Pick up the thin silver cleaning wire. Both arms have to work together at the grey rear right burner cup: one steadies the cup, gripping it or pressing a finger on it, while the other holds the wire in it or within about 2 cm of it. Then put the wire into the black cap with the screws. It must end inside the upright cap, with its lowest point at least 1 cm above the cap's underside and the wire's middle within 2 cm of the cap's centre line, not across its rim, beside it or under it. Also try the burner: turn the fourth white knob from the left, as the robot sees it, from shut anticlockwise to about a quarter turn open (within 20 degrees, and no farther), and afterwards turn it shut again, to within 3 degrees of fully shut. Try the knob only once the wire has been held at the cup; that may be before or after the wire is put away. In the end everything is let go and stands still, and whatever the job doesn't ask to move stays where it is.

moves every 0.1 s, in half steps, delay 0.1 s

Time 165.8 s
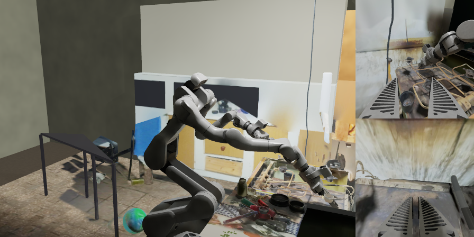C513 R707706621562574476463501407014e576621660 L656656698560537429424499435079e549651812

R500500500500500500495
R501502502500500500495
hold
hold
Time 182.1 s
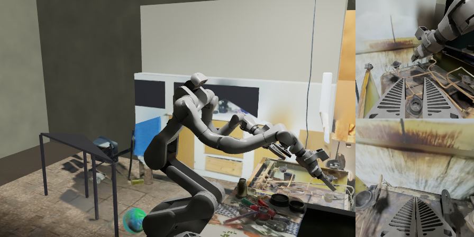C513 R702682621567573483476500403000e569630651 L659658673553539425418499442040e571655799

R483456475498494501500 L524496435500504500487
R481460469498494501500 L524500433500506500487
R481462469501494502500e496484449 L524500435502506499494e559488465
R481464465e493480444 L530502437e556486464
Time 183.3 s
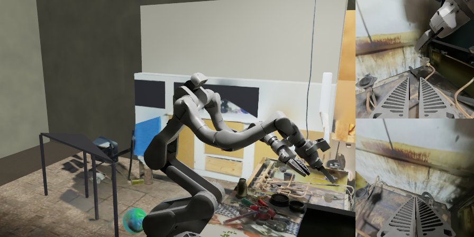C513 R690664602566575491486500401000e565621626 L673668635546543423414500449023e598651773

R489514468e473492457 L536514441
R487512449 L538514440502502499500
R488512457 L535514439
R492510479 L535512439500502500500
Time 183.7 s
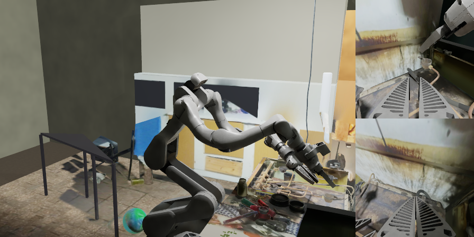C513 R688666597566575492487501401000e560621620 L680674624545545423413500450023e604646764

R497506490 L533516440501502502500
R501504497e490490483 L531512445
R499504498e488488479 L519500465
R500492482 L515500471
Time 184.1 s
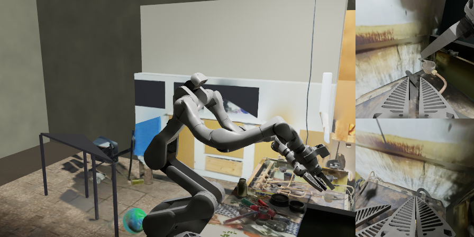C513 R687668596566575492487501401000e559620618 L685678613544546423413499450023e609641754

R502494490 L514508469
L512506470
R497504499 L507500481
R497504499e489488481 L506500484
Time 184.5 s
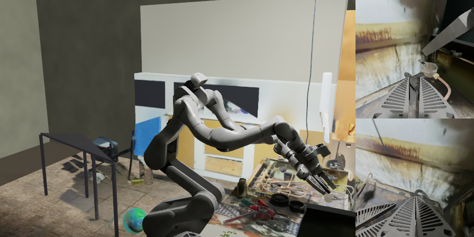C513 R687667595566574491487500401000e558619616 L687680608544546423413499450023e610638749

Re488486479 L507502483
R502490486 L507500481
L506498484
L505500487
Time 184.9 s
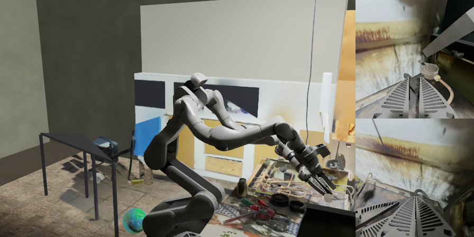C513 R687667595566574491486500401000e557618614 L689682606544546423413499450023e611637747

L506500488
Re490486483 L504500489
Re491484482 L503498488
R501490488 L502498490
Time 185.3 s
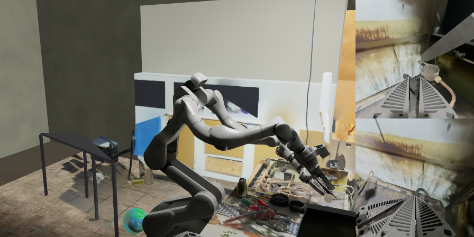C513 R687667595566574491487500401000e556617613 L689683604544546423413499450023e611635745

L502496495
R499506503 L501496497
R499504503 L501496497
L501496497
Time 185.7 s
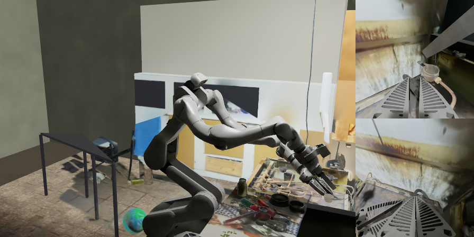C513 R687667595566575491487500401000e556616612 L689683603544546423413499450023e612635744

L501496497
hold
hold
hold
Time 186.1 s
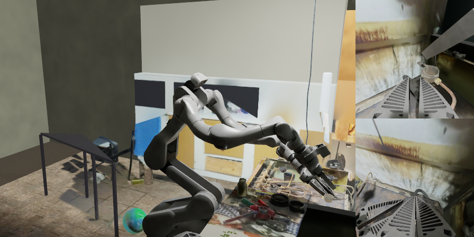C513 R687667595566575491486500401000e556616612 L690682603544545422413500451023e612635744

L497500499
L495500498
L495500498
L494502496
L493504499
L493504499
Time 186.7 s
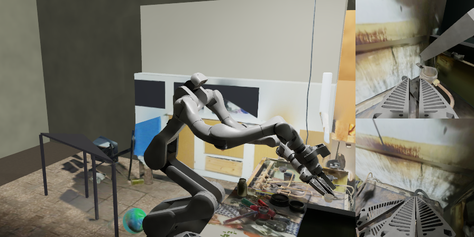C513 R687667595566575491487500401000e556616612 L689681602544545422413500451023e611635744

L493504499
L491506500
L490506498
L488508497
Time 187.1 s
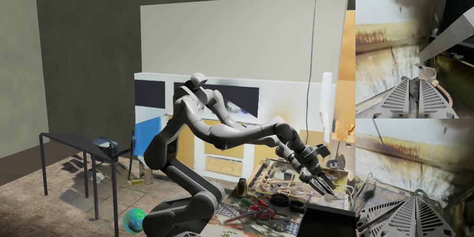C513 R687667595566575491487500401000e556616612 L688681602544545422413500450023e611635744

L500500500
L500500500500500500500
L498500501
hold
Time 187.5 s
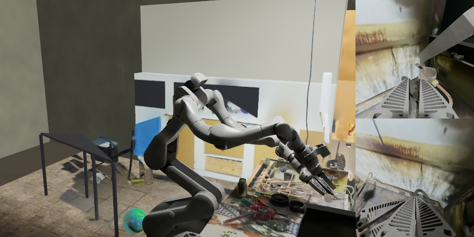C513 R687667595566575491487500401000e556616612 L688681602545545422413500450023e611635743

hold
L496502500
L493502499
L495502498
L496502500
L496502500
L496502500
L496502500
L497502499
L497502499
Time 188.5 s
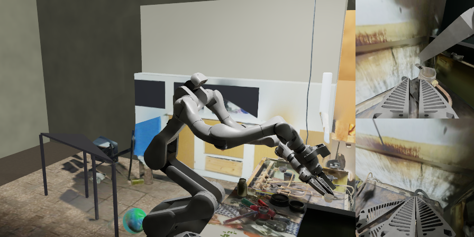C513 R687667595566575491487500401000e556616612 L688681602545544423413501450023e611636744

L497502499
R500506500 L497502499
R502510499 L497502499
R499508498 L497502499
R500510500 L497502499
R500514500 L497502499
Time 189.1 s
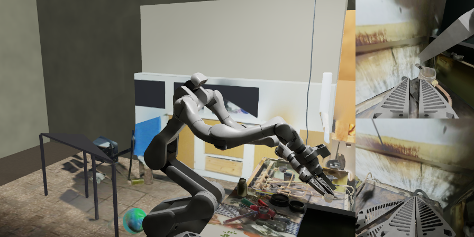C513 R688668594566574491486500401000e555616612 L688681602545544423413501450023e611636744

R498512501e491496491 L497502499
R498512501e490496489 L497502499
R503500492499500498500 L497502499
R503500496 L497502499
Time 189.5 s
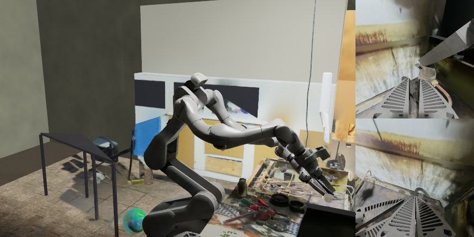C513 R687671595566575491487500401000e555616611 L688681602545544423413501450023e611636744

L497502499
L497502499
L497502499
L497502499
L497502499
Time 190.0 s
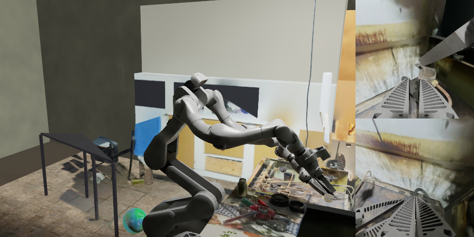C513 R687671595566574491487500401000e554616611 L688681602545544423413501450023e611636744

L497502499
L497502499
L497502499
L497502499
L497502499
L497502499
L497502499
L497502499
L497502499
L497502499
L497502499
L497502499
L497502499
R500490500 L502502504
R500478500 L507500510
R500472500 L493484532
R500470500 L481470553
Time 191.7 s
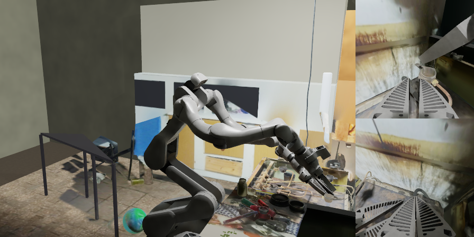C513 R687669594566574491487500401000e555615611 L688680603544544422413501451023e611636745

R501478502 L483482548
R495472518499496498500 L482488551
R489462536499492498500 L477478558
R487468533499492498500e484486481 L478482555
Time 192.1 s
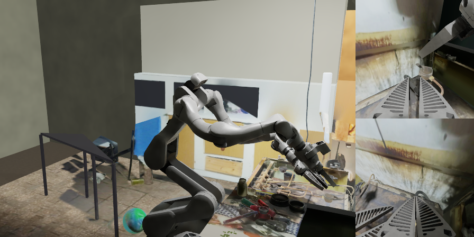C513 R687663597567574492489500401000e555613610 L684673612544544422413500451023e608641754

R487480537500494500500e486488485 L476488556500496500500
R491472537 L473488564
R492472548500496500500 L468490568498496501500
R492488535 L480498547
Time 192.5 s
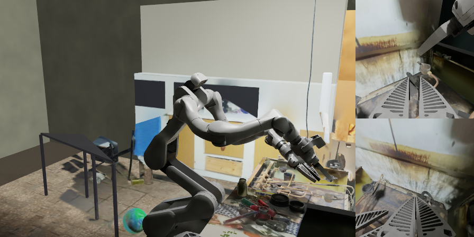C513 R685657606568573495493500400000e553612608 L678668625546543422414500449023e603647764

R492498544 L478500546
R490502562500500504500e508502507 L475488559500498500500
R491506578e512502512 L470486567500496500500
R500494547501502502500 L480498545
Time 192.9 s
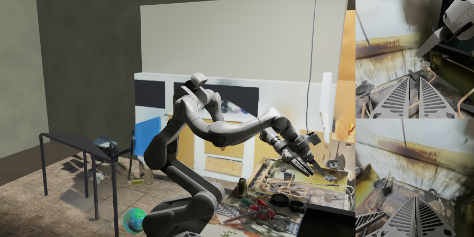C513 R683658615566575495493500400000e554613609 L674665633547542422415500448023e599650771

R499494549 L479498543500498500500
R496498562499502503500 L475488559
R494500576500500504500e516494510 L468488568500496500500
R496502553e507484497 L477496544
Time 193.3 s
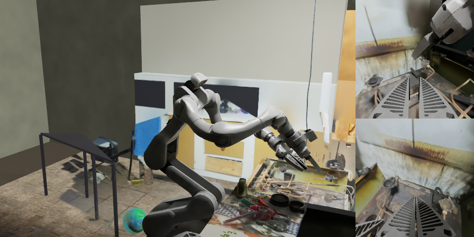C513 R682659626564577494492500400000e557614612 L669662644549541423415500447023e593653778

R501488544500502500500 L476496543
R497490555 L474488557498498501500
R494498576502500504500 L468486567498496501500
R496502551e512480501 L473498542
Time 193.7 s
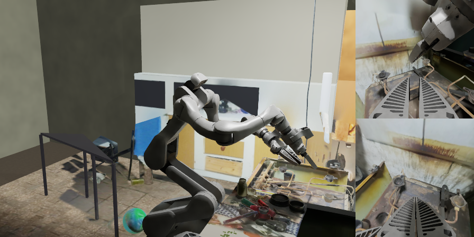C513 R680659639562578494491500400000e559611613 L664658655551539423417500445023e586655787

R496494548500500504500e515448489 L476500543500498500500e476496543
R495488558501500506500 L476496560500496500500e466494558
R500478564499500507500 L474494570499494498500
R503480543e522434500 L479500543
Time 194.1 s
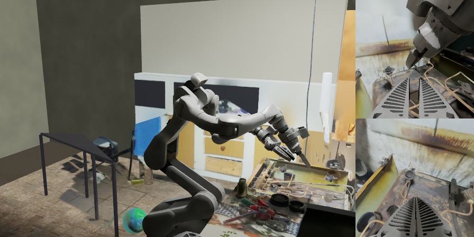C513 R678662649557582495491500400000e562605613 L660656664552539424418500443023e580655794

R505474542499500503500 L479506543500494500506
R495486560502498508500 L480500560500490500507
R490496571502498513500 L474504570500490500505e435486560
R497492546499498507500e526446521 L480508545498494501500e461482548
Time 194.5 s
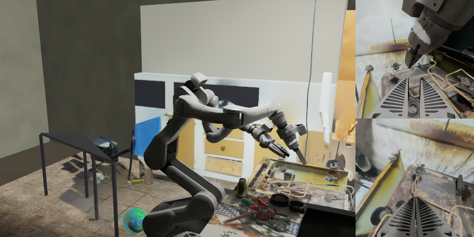C513 R676662660552586496492500400000e567595616 L656656675557538427421500439028e570654802

R500488547499498507500 L482510546500494500507
R494490563501498511500 L481506562500490500507
R486500573500498513500 L474508570500488500500
R489500547500498509500 L482510546500492500500
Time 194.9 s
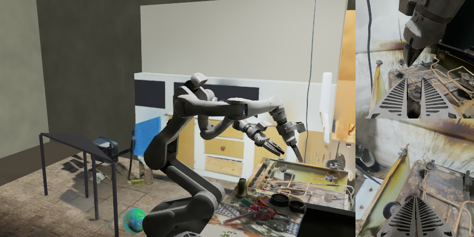C513 R675662671545589497492500400000e573587623 L652656686561537430424500434033e559650811

R496496546499498507500 L482510546500492500508e447468541
R489506561502498513500e527466551 L484504563499490498508e431456551
R487508575501496515500e529468566 L474508570498490501500
R496496551499496507500 L480512545501494502500
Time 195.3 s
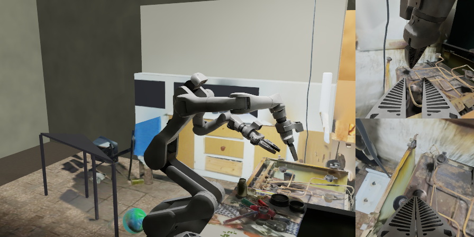C513 R673664681537593497492500400000e578583631 L649657697566536434429500430040e546644820

R498512537 L480512545501494502507
R499532529 L481502562499490498507
R500540533502500504500e510492531 L475508572498488501505
R498528523e507478523 L480510547499492503500
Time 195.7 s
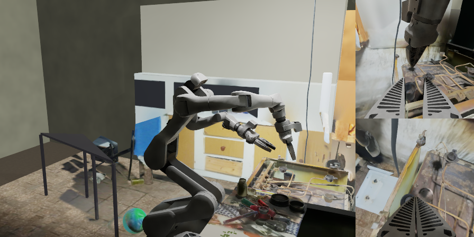C513 R672668688535594498494500400000e581582638 L646657708570535438433500426046e532635826

R508514521 L480510547501492502507e451440523
R507528519 L481504562499490498507e437422526
R504540518 L475508568500490500505
R500532513 L481512549501492502500
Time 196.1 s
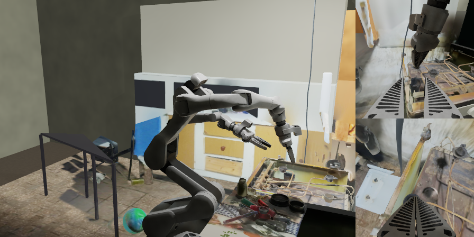C513 R674675692535594498494500400000e582581642 L641658720574534442438499421052e519621830

R497516508e503494510 L487510542501494502508
R498504505e501484506 L489504541500494500507
R503494505 L489508541502494499500
R500496504 L491508533
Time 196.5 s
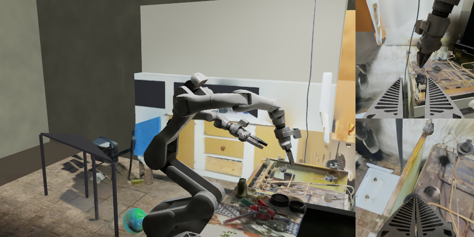C513 R674677692534594498494500400000e582582643 L639659727576534445441499419058e511612830

L493506528500496500500e490466507
R499498503 L495504522e495470509
L495506518
L497504517500496500500
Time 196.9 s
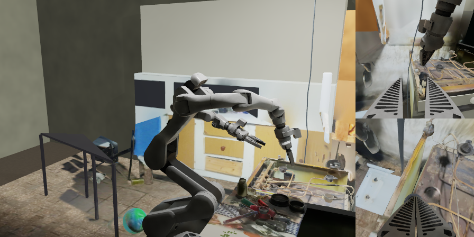C513 R674677692534594498493500400000e582581643 L638659731577534446443500418058e508607831

L498504514
L499504516
L499504516
L499502512e504484509
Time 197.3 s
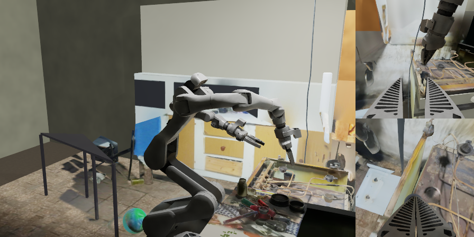C513 R674677693534594498493500400000e582581643 L637659733578534447444499417058e507604831

Re500490504 L499502507e506488508
Re500490504 L500502504
R503496501 L503502505
L502502504
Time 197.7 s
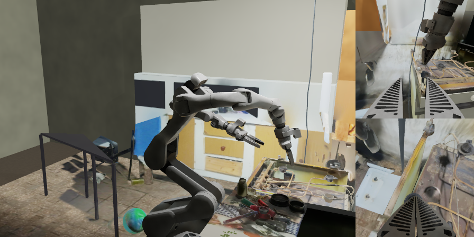C513 R673677693534594498494500400000e583580643 L637659734578534447444499417058e507603831

L502502504
hold
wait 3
R500506500
R501510502
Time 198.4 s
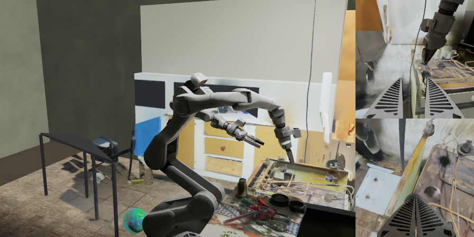C513 R673677693534594498494500400000e583580643 L637660734578534447444499417058e507603832

R501512502
R500510500
R501510497
R501512497
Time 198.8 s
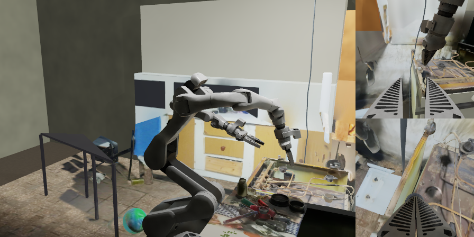C513 R673678693534594499494501400000e583581644 L637660734578534447444499417058e507603832

R501514497
R501512497
R501512497
R501512497
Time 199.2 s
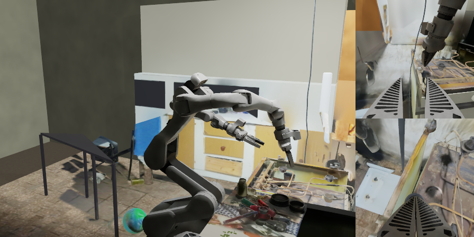C513 R673680693534594499494501400000e583582644 L637660734578534447444499417058e507603832

R501514497
R501510497
R501510497
R502512499
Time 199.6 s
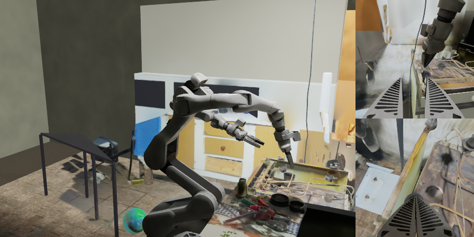C513 R673682693534594499494501400000e583583644 L637660734578534447444499417058e507603832

R501514497
R501510497
R501510497
R501512497
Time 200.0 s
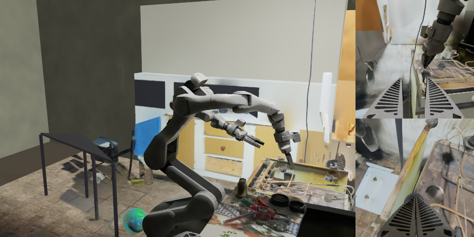C513 R673683693534594499494501400000e583584644 L637660734578534447444499417058e507603832

R501514497
R501512497
R501512497
R501512497
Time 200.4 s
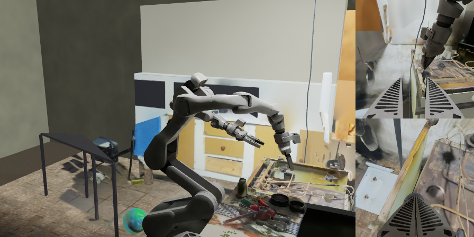C513 R673685693534594499494501400000e583585644 L637660734578534447444499417058e507603832

R501514497
R501510497
R501510497
R501512497
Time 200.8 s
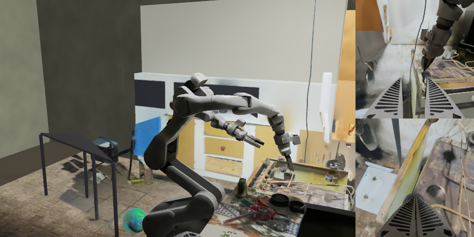C513 R673687693534594499494501400000e583586645 L637660734578534447444499417058e507603832

R501514497
R502512499
R502512499
R499512498
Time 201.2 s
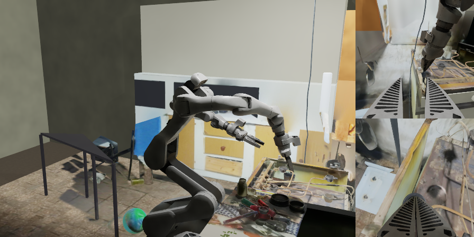C513 R674689693534594499494501400000e583587645 L637660734578534447444499417058e507603832

R499514498
R499510498
R501510497
R501512497
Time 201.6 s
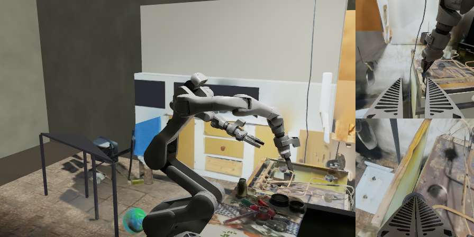C513 R673691693534594499494501400000e583588645 L637660734578534447444499417058e507603832

R501514497
R501512497
R501512497
R501512497
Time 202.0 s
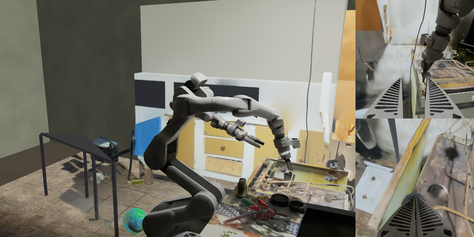C513 R674693693534594499494501400000e583589645 L637660734578534447444499417058e507603832

R501514497
R499512498
R498508496
R497506495
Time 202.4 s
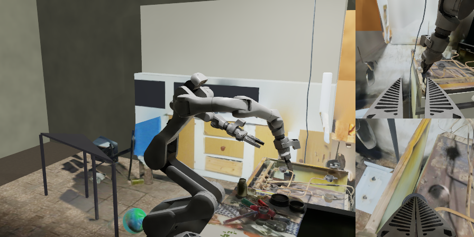C513 R674694694535594499493501400000e583590646 L637660734578534447444499417058e507603832

R497506495
R497506495
R498506496
R498506496
R497506495
R500500500
hold
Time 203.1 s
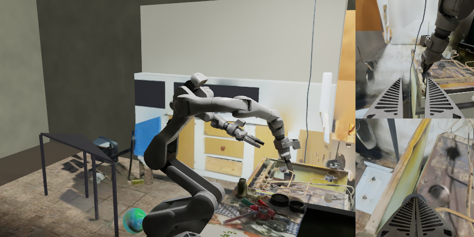C513 R674694694535594499493501400000e583590646 L637660734578534447444499417058e507603832

hold
hold
hold
hold
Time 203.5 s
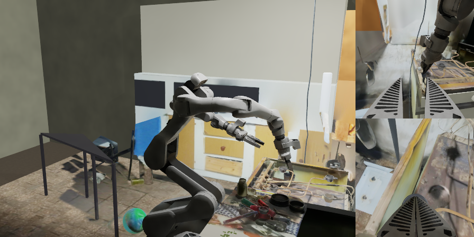C513 R674694694535594498494501400000e583590646 L637660734578534447444499417058e507603832

hold
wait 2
R500500500502500499514
R500500500502500499509
R499500498500500500507
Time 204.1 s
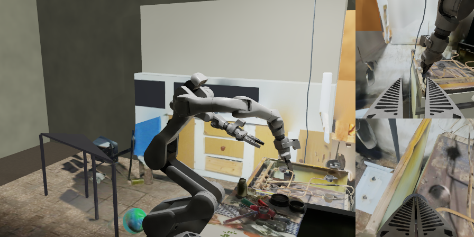C513 R674694694535594499494501400004e583590646 L637660734578534447444499417058e507603832

R499500494
R499502494
R499502494
R499500494
R499500494
R499502494
R499502494
R499500494
R499500494
R499502494
R499502494
R499500494
R499500494
R500490496
R500480496
R500466496
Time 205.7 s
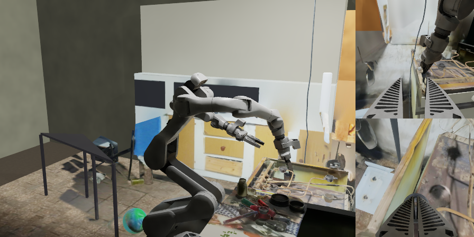C513 R674693694534594499494501400006e583589646 L637660734578534447444499417058e507603832

R502458499
R502446499500500500509
R501440497500500500509
R502426495501500497523e497468484
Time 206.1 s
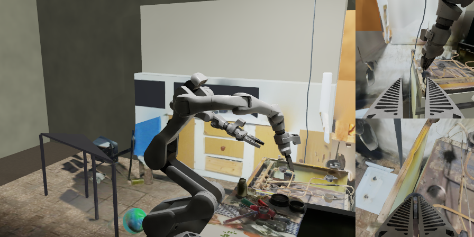C513 R674684694534594499494501400014e583584645 L637660734578534447444499417058e507603832

R502416495501500497520e497464484
R503448492500500500511
R505480496
R502496499
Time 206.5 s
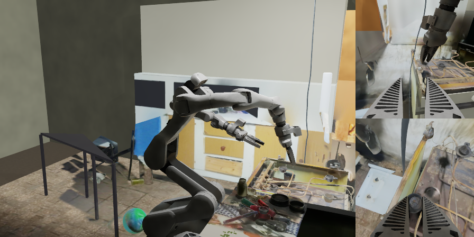C513 R674674693534594499494501400032e582580643 L637660734578534447444499417058e507603832

R501496502
R501496502
R501496502
hold
hold
